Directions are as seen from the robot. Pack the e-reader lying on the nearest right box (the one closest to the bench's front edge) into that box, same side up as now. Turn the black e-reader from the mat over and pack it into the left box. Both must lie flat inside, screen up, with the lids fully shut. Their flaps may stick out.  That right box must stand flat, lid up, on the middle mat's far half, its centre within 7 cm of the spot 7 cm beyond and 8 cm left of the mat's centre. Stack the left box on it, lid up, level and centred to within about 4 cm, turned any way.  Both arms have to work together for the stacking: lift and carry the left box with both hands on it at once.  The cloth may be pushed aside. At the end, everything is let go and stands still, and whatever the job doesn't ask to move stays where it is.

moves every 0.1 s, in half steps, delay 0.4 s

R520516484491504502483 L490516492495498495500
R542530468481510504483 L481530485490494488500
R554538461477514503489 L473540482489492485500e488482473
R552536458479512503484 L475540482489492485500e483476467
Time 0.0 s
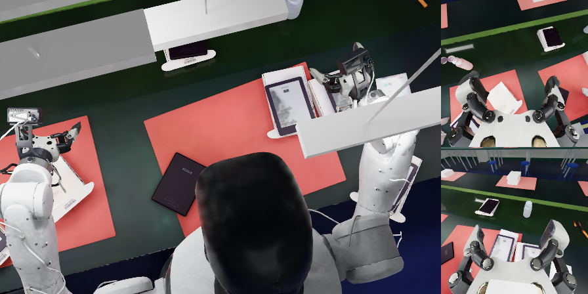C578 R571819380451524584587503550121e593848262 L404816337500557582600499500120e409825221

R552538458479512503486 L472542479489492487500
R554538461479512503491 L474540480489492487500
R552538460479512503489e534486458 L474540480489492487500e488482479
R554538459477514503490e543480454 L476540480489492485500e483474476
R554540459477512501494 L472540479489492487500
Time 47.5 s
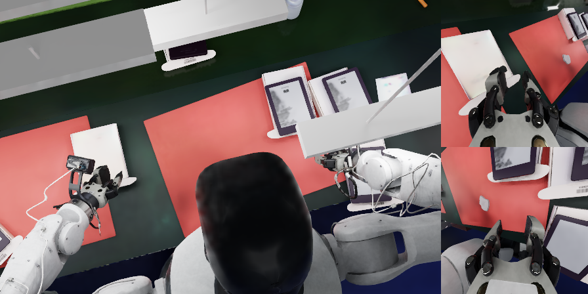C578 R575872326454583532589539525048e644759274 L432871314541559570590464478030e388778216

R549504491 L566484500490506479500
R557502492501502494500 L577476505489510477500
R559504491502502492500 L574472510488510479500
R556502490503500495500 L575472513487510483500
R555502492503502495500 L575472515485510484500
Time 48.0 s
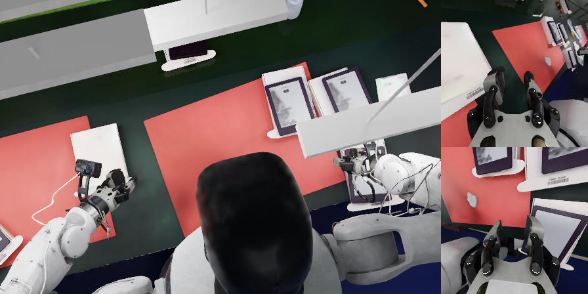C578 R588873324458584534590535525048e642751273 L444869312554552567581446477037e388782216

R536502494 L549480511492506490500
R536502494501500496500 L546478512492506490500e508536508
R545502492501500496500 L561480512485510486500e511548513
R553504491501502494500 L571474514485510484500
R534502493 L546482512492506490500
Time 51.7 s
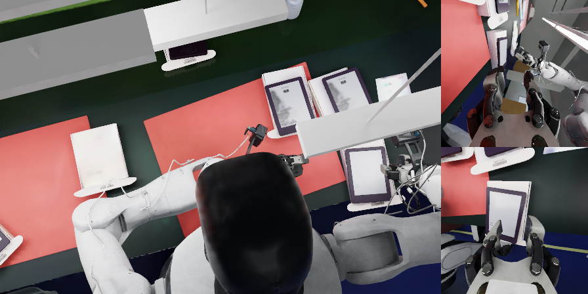C578 R620874320469587539594523524048e638743271 L564862319595525519522404516037e434822276

L535528491511506515500e554472522
L519518496506504510500e532482511
L506508501e513492505
hold
hold
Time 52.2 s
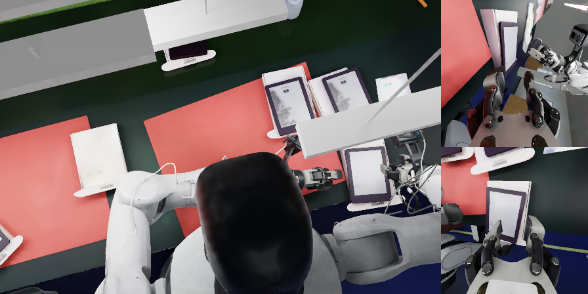C578 R620874320469587539594523524048e638743271 L584873311591540513539408509037e455814289

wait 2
R498524500 L516526503
R498550500 L532552505
R497562497 L536568502
R498540498 L522544501500498500500
R492524498 L530534505
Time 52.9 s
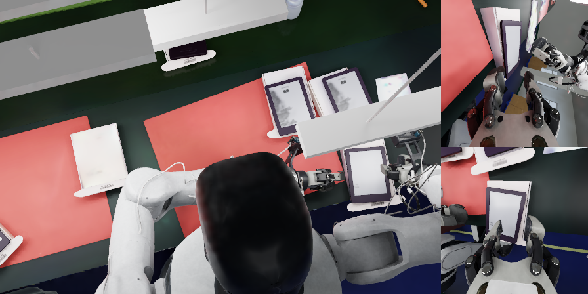C578 R620875320469587539594523524048e639744271 L586875311590542513542409507037e460813290

R488520499 L548536507e567528458
R474514496 L537524500e549526464
R466504495 L512508501
R455500492
R444500492
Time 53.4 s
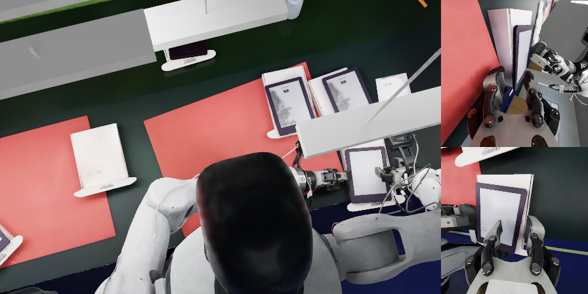C578 R618885320469587539594523524048e642753274 L594886313590542513542409506037e471817285

R460472485498498508500 L498498502500500500490
R488448481498498508500 L496496501500500500490
R520460492 L498494498500500498493e489512493
R520460486 L498494500500500498485e490514492
R515446471 L497494497496498499486
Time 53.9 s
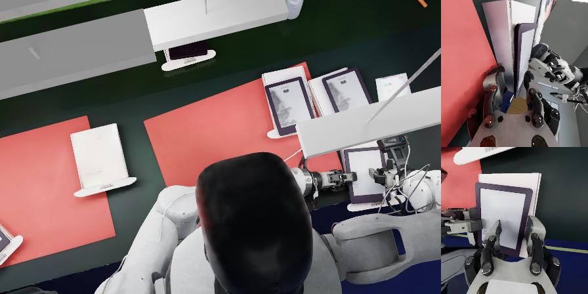C578 R613885319471587539595521524050e642753274 L597888313590542513542409506035e476820281

R520444467 L497494497498500500491
R510470482 L497494497500500500483
R503490497 L494494499500500500484
L490476498500500500485
L484464498500500500486
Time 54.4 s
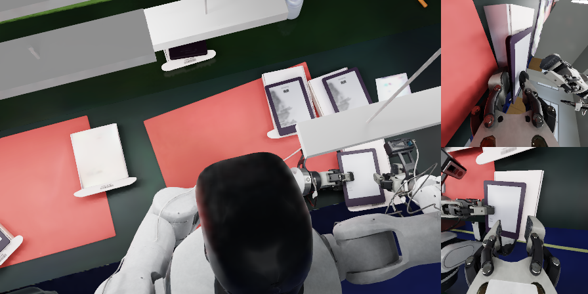C578 R615873313469587539594523524049e637742271 L596887313590542514542409506017e474822281

L484460500500502500488e461500510
L489476502500500502490e475504501
L493480503498498500492
L495478497500500498492
L495476497500500498492
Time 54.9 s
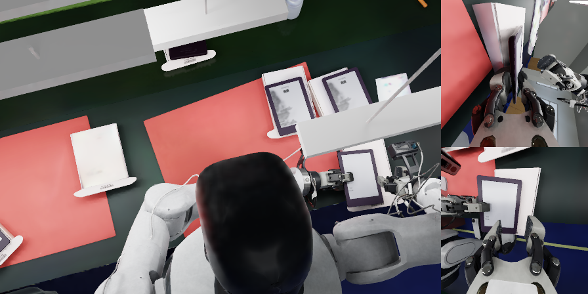C578 R616871311469587539594523524049e635739270 L595881312590542513541409506011e470821283

L496476499
L498480500
L498480502
L498480502
L498480502
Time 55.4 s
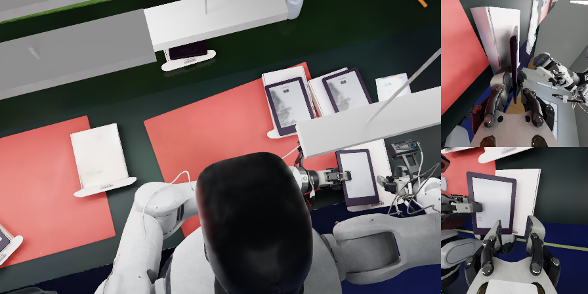C578 R616871312469587539594523524049e635738270 L593877312590542514542409506009e465821284

L500486500
L500490500e497506495
L500494500e497508493
L502496498
L503496497
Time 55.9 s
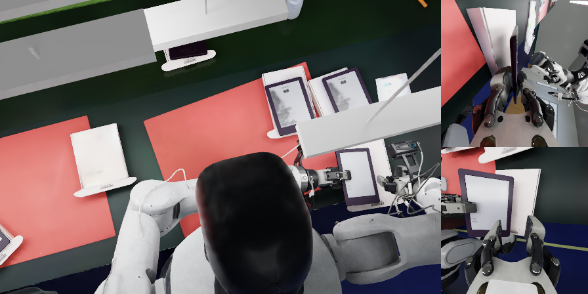C578 R616871312469587539594523524049e635738270 L592874312590542514542409506009e463820284

L502496498
hold
hold
hold
hold
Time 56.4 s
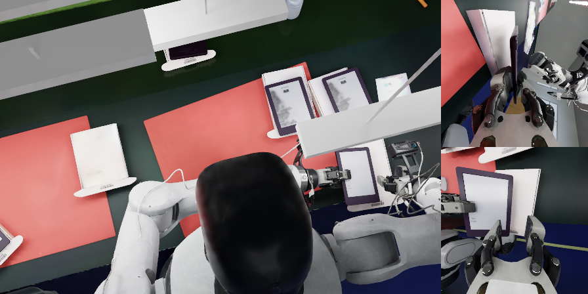C578 R616871312469587539594523524049e636739270 L592873312590542514542409506009e462821284

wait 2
R509510486514498493514 L479490501
R521520472529498488514 L460482503
R520528455533500489523 L448478511
R523528454534500487516 L448476511
R525528454532500487523 L449478509
R523528454532500487516 L449480509
R523530454532498487523 L449482509
R521530453532498487515 L447482509
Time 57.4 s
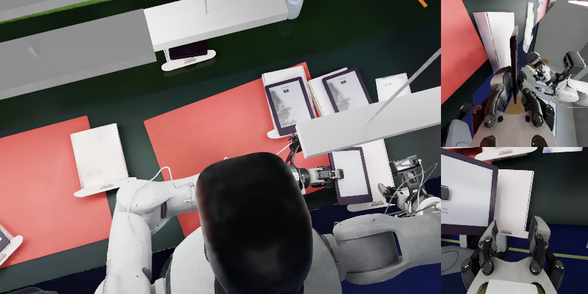C578 R620874307476579557595509529071e639745270 L585869312590542513541409507009e454820285

R522532456532498487523 L445486508500498502492
R520534455534498487516 L445488508
R511554480521496490512 L449490507500496502492
R497572503507496495500 L449492507
R497550516505498497500 L464494504
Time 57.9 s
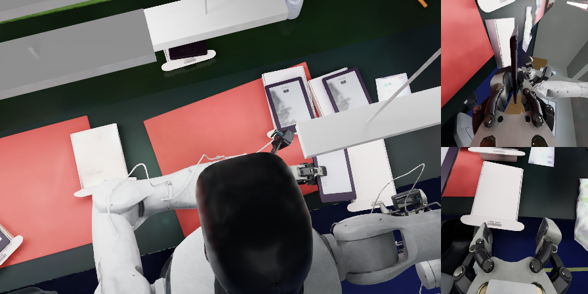C578 R627879298485559579595487528104e645767273 L572865313590542514541409507009e442817285

R490524535 L462496506498498502492
R490510555 L454494504498496502492
R494474546 L443498508
R498444520 L443498506500496502492
R502430509 L445498506498496502492
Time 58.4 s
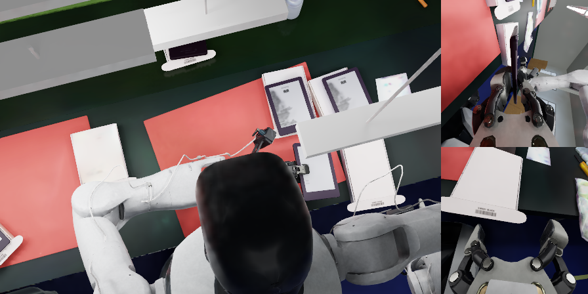C578 R628891296487550586594477527119e645788277 L561863314589543515542410509009e431814283

R499426512 L446498504498496502492
R500450510 L464500504
R502452511 L466500505500496502492
R499440512 L461498501
R501446513 L464500504500496502492
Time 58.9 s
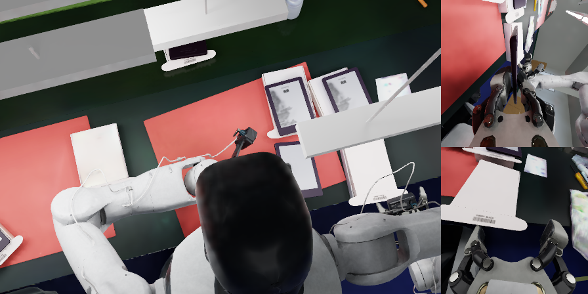C578 R627881303487549586593477528119e646777274 L548862315588544517542410512009e421811279

R497500522 L462500504498496502492
R493546531 L454500502
R494540527 L462502506500496502492
R494488525 L464502504
R498450528 L459500501500498502492
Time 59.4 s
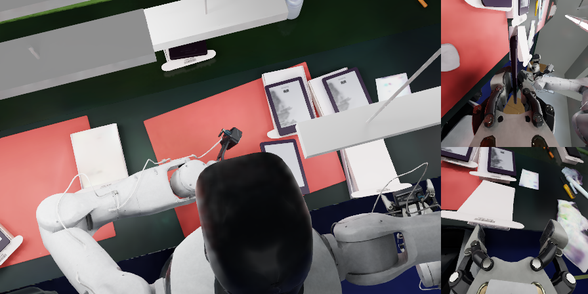C578 R627870306487549586593477527119e645762270 L540862315588545519543411514009e414808275

R499452524 L462502506
R499454524498500500500 L464500504497496503492
R495446532494500501500 L459498501
R496452528 L462500504
R495454532498498498500 L462500506500496502492
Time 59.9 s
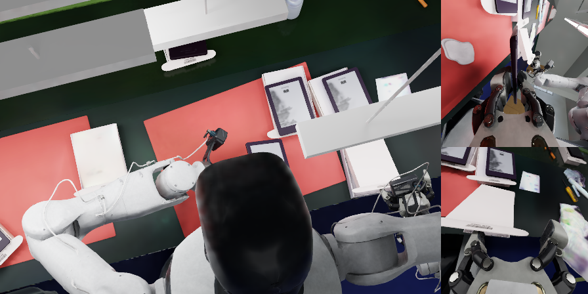C578 R626869313487549586593477527119e645761270 L530862316587545520543411515009e408805271

R493452539494500499500 L456500503
R494456536 L462502504500496502492
R493462541497498497500 L462500504500496502492
R493464550490498498500 L459498501498496502492
R492466545 L462502504
